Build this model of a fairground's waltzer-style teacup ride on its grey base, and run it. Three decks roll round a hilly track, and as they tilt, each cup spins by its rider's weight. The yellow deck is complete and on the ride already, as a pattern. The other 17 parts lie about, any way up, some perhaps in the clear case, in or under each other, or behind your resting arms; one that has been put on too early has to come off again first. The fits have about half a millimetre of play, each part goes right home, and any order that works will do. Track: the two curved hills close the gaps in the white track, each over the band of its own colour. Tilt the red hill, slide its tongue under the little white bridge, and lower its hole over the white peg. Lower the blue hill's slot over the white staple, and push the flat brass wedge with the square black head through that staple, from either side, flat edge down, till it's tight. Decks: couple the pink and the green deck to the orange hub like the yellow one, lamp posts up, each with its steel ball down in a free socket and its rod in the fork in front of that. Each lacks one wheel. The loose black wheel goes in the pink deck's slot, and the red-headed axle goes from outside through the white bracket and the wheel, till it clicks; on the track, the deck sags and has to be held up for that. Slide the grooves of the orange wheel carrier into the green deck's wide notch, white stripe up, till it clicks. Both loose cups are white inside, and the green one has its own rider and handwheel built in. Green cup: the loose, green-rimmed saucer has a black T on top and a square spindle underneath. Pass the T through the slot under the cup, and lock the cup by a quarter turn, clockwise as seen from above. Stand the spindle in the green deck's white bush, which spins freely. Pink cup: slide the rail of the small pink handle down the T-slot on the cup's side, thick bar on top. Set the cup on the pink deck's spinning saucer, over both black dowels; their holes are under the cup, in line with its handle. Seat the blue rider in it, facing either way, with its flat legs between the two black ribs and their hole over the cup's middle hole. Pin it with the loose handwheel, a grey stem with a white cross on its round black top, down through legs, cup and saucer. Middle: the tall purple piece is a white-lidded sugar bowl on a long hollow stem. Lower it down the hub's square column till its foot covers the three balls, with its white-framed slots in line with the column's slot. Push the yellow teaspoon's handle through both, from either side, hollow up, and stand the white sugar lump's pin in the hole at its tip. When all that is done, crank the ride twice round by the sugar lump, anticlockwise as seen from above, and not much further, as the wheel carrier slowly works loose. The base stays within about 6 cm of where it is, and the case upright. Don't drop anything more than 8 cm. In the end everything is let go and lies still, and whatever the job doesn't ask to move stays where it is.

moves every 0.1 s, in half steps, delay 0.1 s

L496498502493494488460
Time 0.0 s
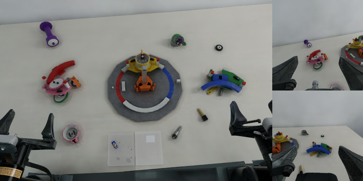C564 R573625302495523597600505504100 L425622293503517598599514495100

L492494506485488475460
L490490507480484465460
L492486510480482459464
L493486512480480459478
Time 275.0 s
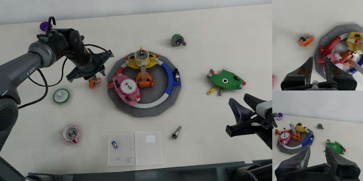C564 R560616302471543586595504530037 L461648338517598513587479544028

L486496503505548512500
L486496505505548512500
L486496505503548510500
L486498505503548510500
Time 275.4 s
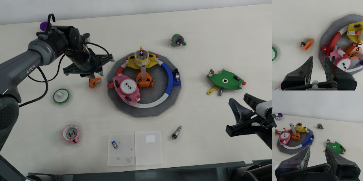C564 R560616302471543586595504530037 L460648339515598512597483519028

L486498503503548510500
L486498503503548512500
L486496503503548512500
L484496503503548510500
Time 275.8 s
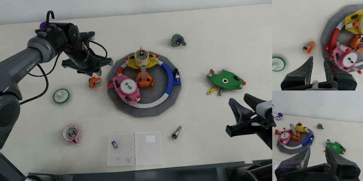C564 R560616302471543586595504530037 L458647339513599511599488493028

L484496503503548510500
L484496503502548510500
L484496503502548510500
L484496503502548510500
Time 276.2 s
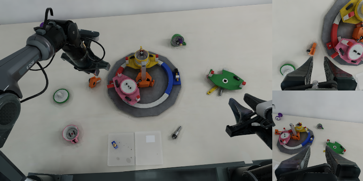C564 R560616302471543586595504530037 L456646340511599510594493467028

L484496503502548510500
L484498503502548510500
L488504501500538508500
L492512502500526506500
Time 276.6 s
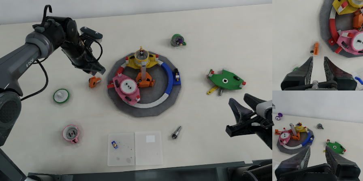C564 R560616302471543586595504530037 L454646340509599508583497444028

L494516502500518504500
L494518504500514504500
L494518502500512504500
L496514502502508502500
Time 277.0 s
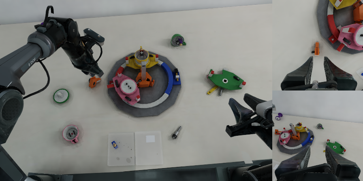C564 R560616302471543586595504530037 L453648340508600506577498436028

L498508502
L498506500
L498506498
L496506498
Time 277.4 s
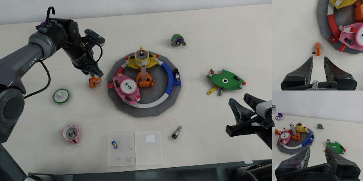C564 R560616302471543586595504530037 L453649341507599507576499435028

L496506498
L498504498
hold
hold
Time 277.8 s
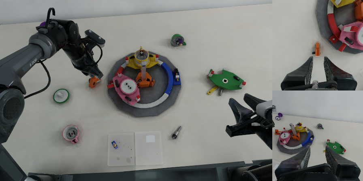C564 R560616302471543586595504530037 L453649340507599507575499434028

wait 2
L500518502
L500532504500498498500
L500532504
L502532502
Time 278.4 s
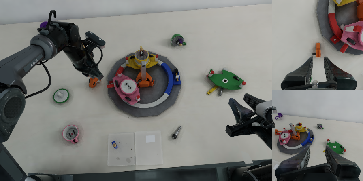C564 R560616302471543586595504530037 L452652341507599507575500434028

L506528500
L508522500
L508520500
L508520500
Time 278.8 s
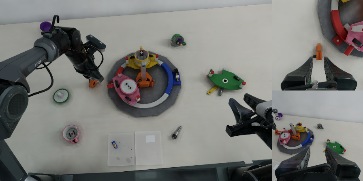C564 R560616302471543586595504530037 L452656341507599508575500434028

L508520500
L508520498
L510518498
L510516498
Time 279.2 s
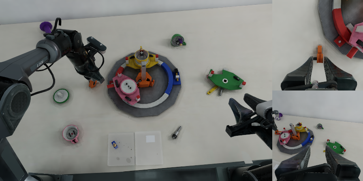C564 R560616302471543586595504530037 L452659341507599508576500434028

L508510498
L508506498
L508504496
L508504496
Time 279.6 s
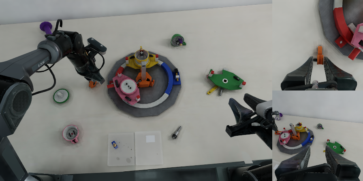C564 R560616302471543586595504530037 L452660342507599508576500435028

L508504496
L508502498
L508502498
L508502498
L506500498
hold
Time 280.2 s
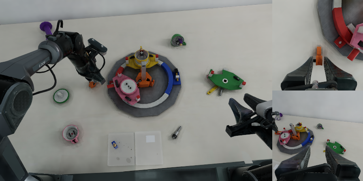C564 R560616302471543586595504530037 L453661341507599507576499435028

hold
L500500500500500500471
L500498500500500500471
L500498500500500500486
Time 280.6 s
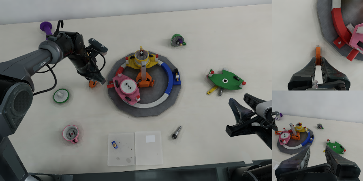C564 R560616302471543586595504530037 L453661341507599507576499435014

L500500500500500500486
L500500500500500500486
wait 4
L498488500
L496476498
L492456498500498502490
L490434500504496506490
L474438505515488515490
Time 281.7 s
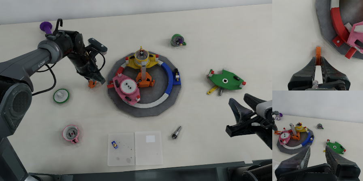C564 R560616302471543586595504530037 L453658340507600506576498435014

L458452506525480523490
L450468506533476526490
L450476506537476526490
L460474508543478520490
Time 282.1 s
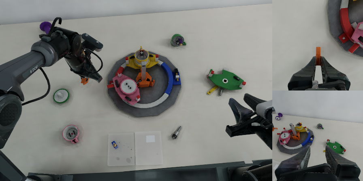C564 R560616302471543586595504530037 L447652340495598517581515443014

L467468510547482516490
L484464509550488506490
L496462506552494501490
L516464495551502490490
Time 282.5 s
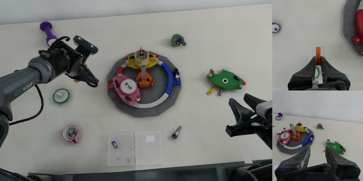C564 R560616302471543586595504530037 L442649340483591539584534457014

L533466486549508482490
L550476470539514474490
L560482457530518467490
L550488464519516475490
